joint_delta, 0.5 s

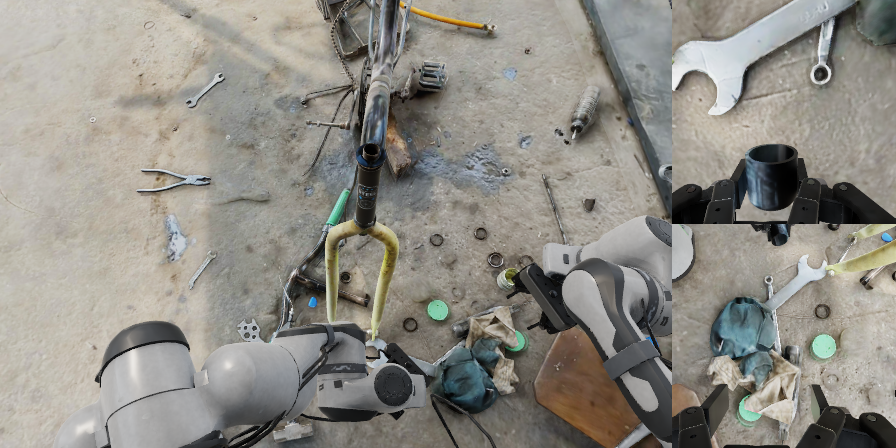R joints 63 -33 -72 -129 -16 102 -124, 412 -374 279, -21 28 -94, 80 60 0, 70. L joints -18 16 -42 -144 22 154 -42, 202 -104 59, -2 0 -100, -61 -79 1, 43. Camera 163 -11 1253, 37 6 -93, 16 -99 0

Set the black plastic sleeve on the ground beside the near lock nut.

R500500500500500500500499 L553386492391367544452460
